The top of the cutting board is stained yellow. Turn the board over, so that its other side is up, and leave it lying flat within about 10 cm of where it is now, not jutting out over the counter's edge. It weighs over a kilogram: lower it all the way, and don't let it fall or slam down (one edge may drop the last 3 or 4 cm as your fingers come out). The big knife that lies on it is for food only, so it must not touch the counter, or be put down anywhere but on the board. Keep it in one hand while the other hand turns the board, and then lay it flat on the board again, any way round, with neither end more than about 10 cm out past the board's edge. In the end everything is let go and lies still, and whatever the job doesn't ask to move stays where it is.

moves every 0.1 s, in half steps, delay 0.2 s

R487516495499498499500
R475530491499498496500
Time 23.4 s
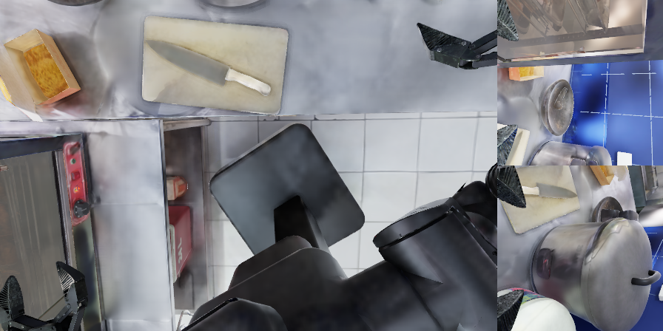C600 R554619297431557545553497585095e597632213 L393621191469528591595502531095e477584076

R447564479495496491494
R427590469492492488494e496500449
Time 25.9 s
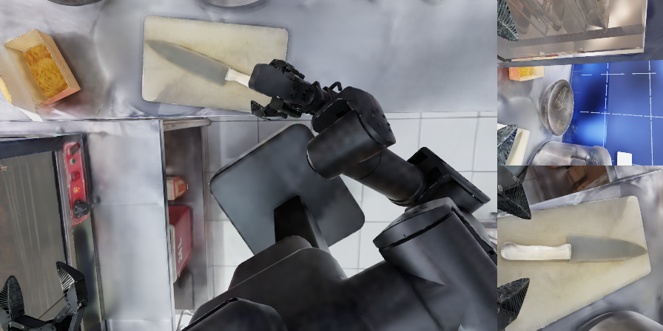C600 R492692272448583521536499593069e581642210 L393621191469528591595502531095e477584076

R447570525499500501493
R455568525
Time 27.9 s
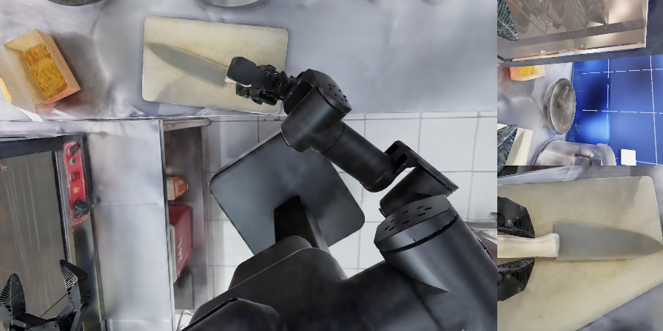C600 R481713278448583521536499593026e571646213 L394623192471529591596506529095e476585076

R558438503 L573596552483538532495
R588446497 L577600559482540536495
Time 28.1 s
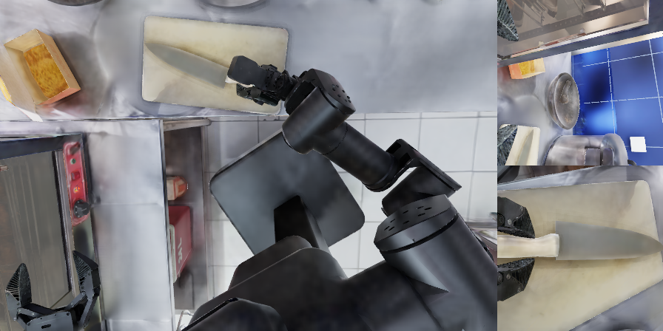C600 R482708278448583520535500593026e573646214 L398628196476530592596518519095e471586075

R626464491 L577598565482540539494
R642472487 L580596565482542539500
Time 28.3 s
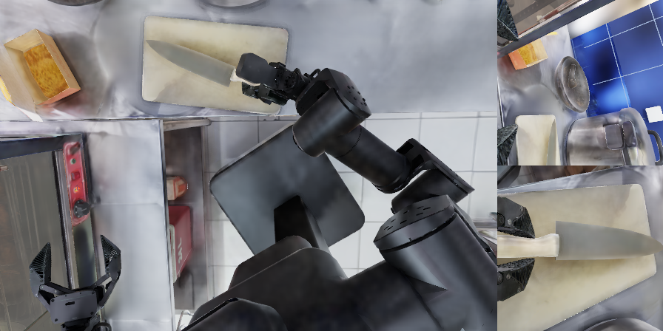C600 R488702278447582520535499594026e578643212 L406639201485534593595532504094e463589074

R656480485 L580598562480542538500
R656480482 L580598562480542538500
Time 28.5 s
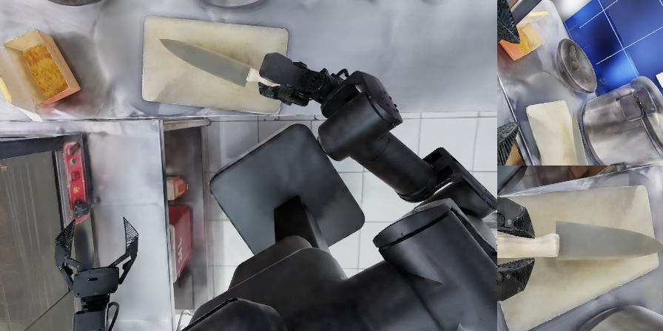C600 R500698277446582521535499594026e587638207 L414649208493540592588546487090e453594075

R659482482499504496490 L581596566482544539500
R659484482499506496490 L581596566482544539500
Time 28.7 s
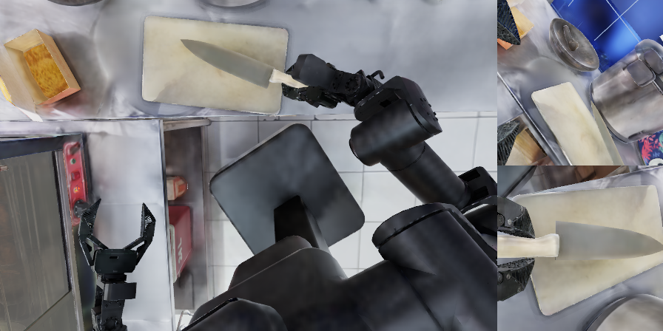C600 R515695276446582521535499594026e596631199 L421660214500547588577557470089e442599078

R659488482499506496490 L583594565482544539494
R659490482499508496490 L583594565482544539494
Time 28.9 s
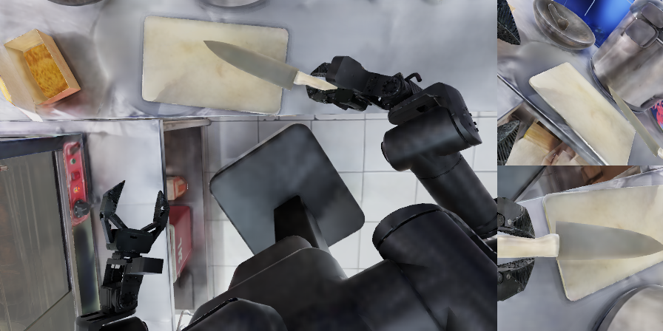C600 R530693274446582521535499594026e602623190 L429671220506554584561565455089e429605084

R659488485500508497490 L581594569483544541494
R656486485499508499490e518434461 L580592573483542541500
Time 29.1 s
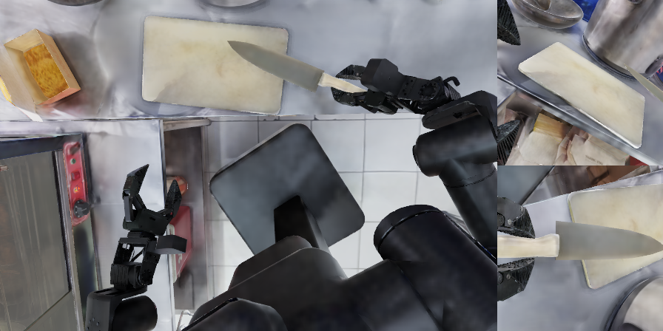C600 R541692273447582521536499593026e604618184 L435679224509560580548568444088e421611090

R659488485499508496490e522438477 L577588573485538536500
R658488484499506496490 L577586573486536535500
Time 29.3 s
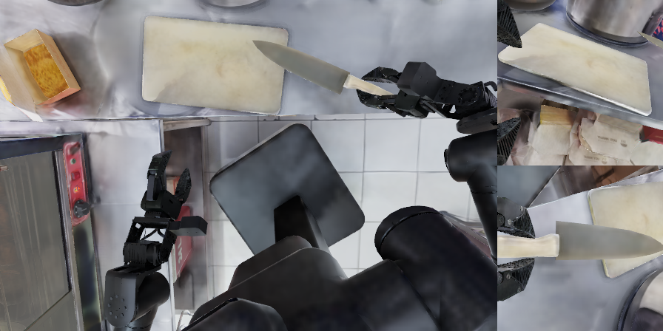C600 R560690272447582523539499592026e605610177 L445693231511569571521569430083e420625102

R641488486499506499490 L570576572489528527500
R629488488500506497490 L567564571491520517500
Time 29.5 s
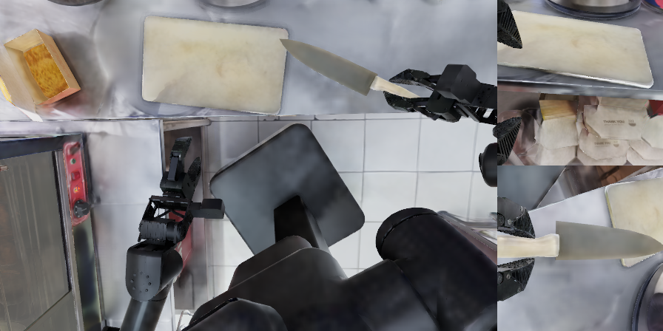C600 R572689271448582524540499592026e607605175 L451700236511574567507567426083e423633110

R591490494 L552548564495510510500
R561492498e515478510 L545534559
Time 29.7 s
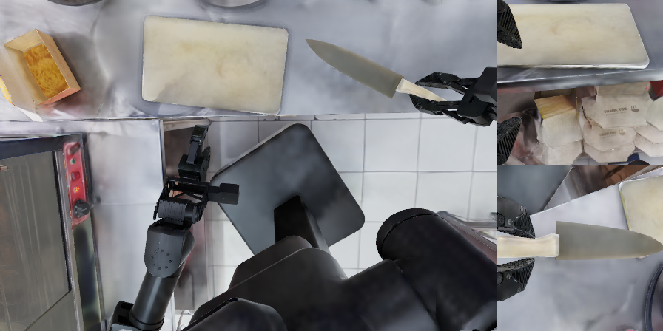C600 R589687268449582524542499591026e608602175 L460710244510578561489562422083e428642123

R524494502e515478510 L531524542
R510498499 L522514529
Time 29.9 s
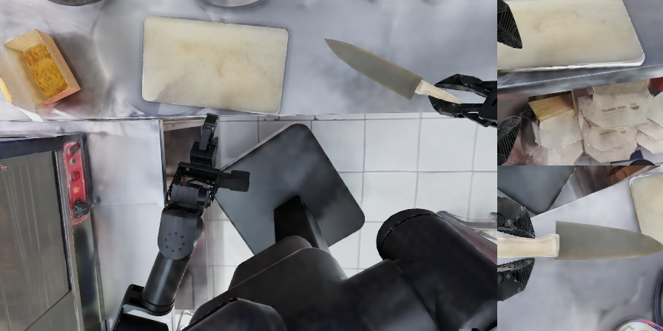C600 R598687268450583525543499590026e609601175 L465715251509579560486561422083e432646130

L508508514
R496500501 L503502506
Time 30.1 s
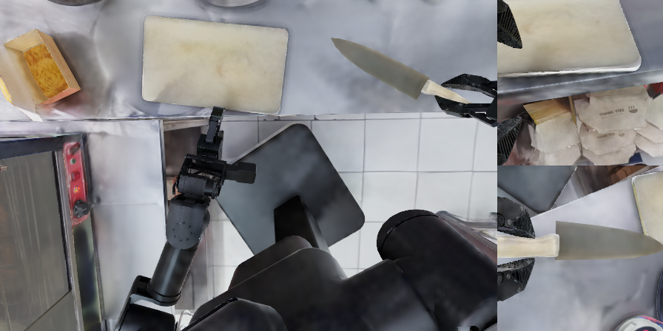C600 R600686268450583525544499590026e610599176 L468717254509579560486561422083e435647134

R496498501
R496498501
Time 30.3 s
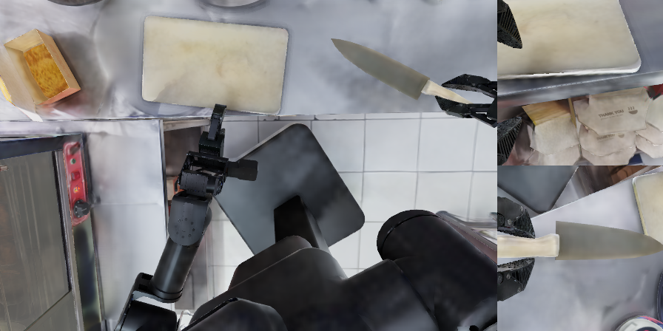C600 R601686267450583525543499590026e610598176 L469717255509579560485561422083e436648135

R497498503
hold
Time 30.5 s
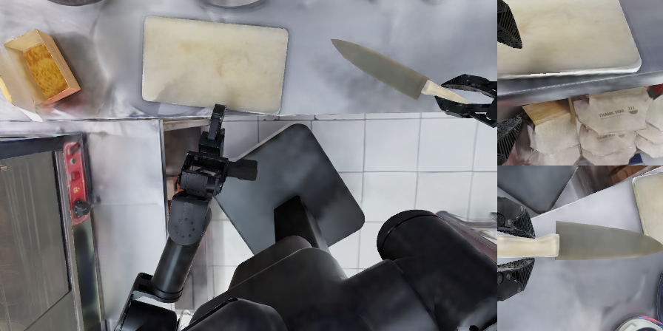C600 R600686267450583525543499590026e610598176 L469717255509579560485561422083e436648135

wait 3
L501508507
L501514513
L499524517
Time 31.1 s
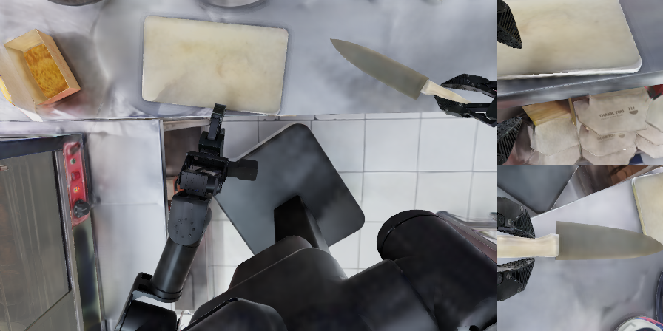C600 R600686268450583525543499590026e611598176 L469718256509579560485561422083e436648136

L499532523
L498534518
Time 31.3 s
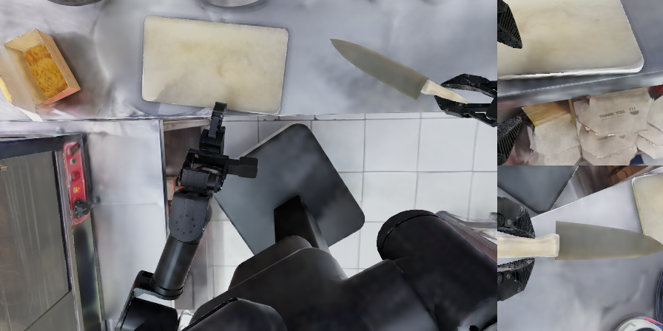C600 R600686268450583525543499590026e611598176 L469719257509579560485561422083e436648137

L500530514
L500522506
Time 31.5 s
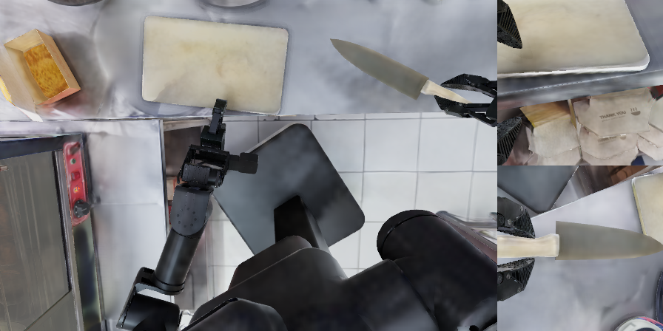C600 R600686268450583525543499590026e611598176 L469723259509579560485561422083e437649140

L500516500
L500520486
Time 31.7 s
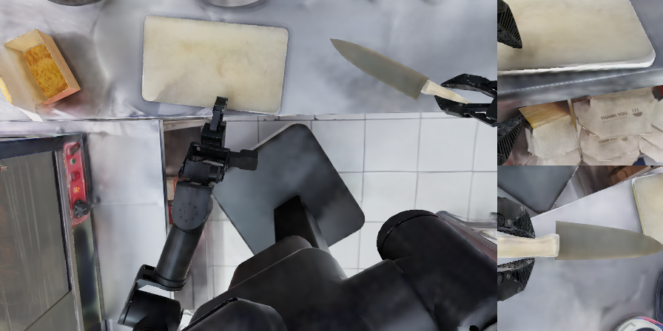C600 R600686268450583525543499590026e611598176 L469725261509579561485562423083e438649141

L502526476
L502532470
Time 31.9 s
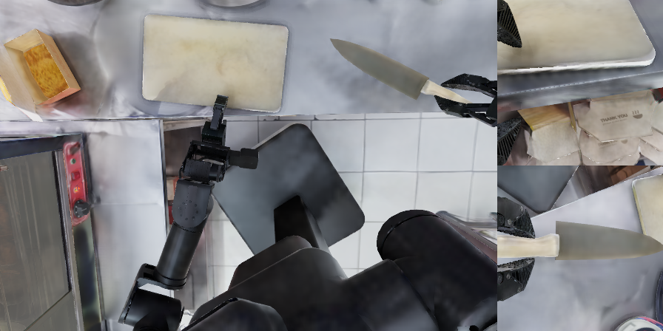C600 R600686268450583525543499590026e611598176 L469725262510578562485562423084e438649142

L504538463494500500500e493498490
L507538455492502500500e492496486
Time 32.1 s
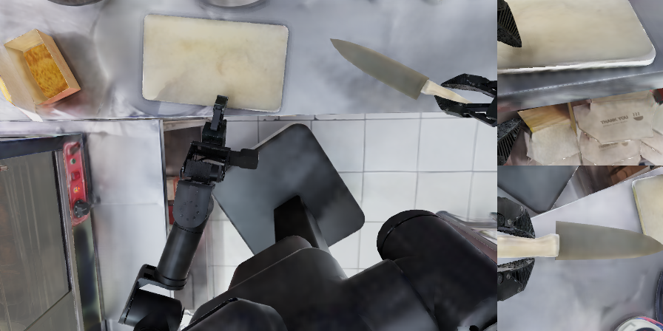C600 R600686268450583525543499590026e611598176 L469725262509577563486564424085e438649141

L509536448490502501500
L509534442487502501505
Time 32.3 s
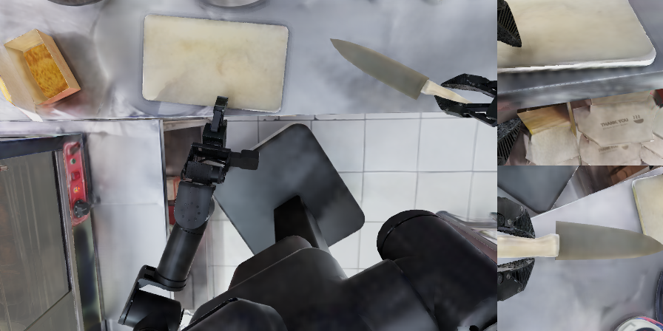C600 R600686268450583525543499590026e611598176 L469726262510576565486565425086e438649141

L510532441487502501500
L512532442489502500500
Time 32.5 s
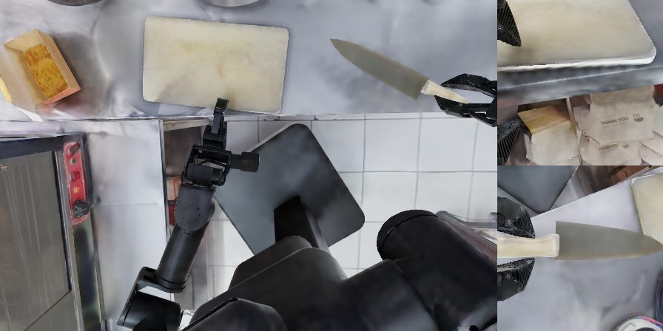C600 R600686268450583525543499590026e611598176 L469726260509576565486565426087e438649139

L512532442489502500500
L512534442489502500500
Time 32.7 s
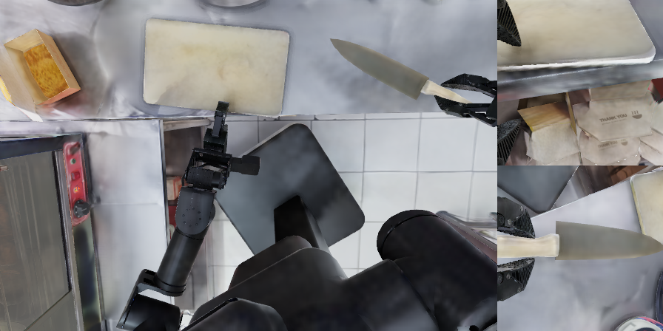C600 R600686268450583525543499590026e611598176 L470726258509576564486565425087e438649138

L513534441489500500500
L512534448489500500500
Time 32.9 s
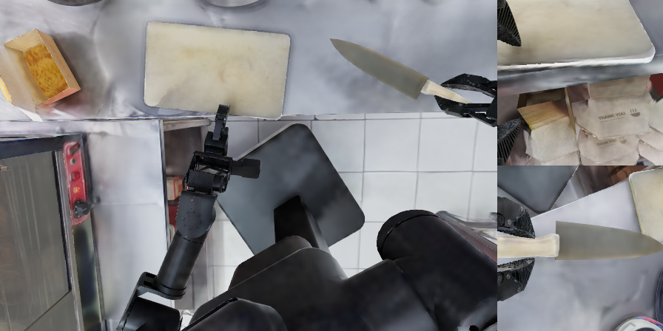C600 R600686268450583525543499590026e611598176 L470726256510576564486565425087e437648136

L508532456489502500500
L507532461489502500500
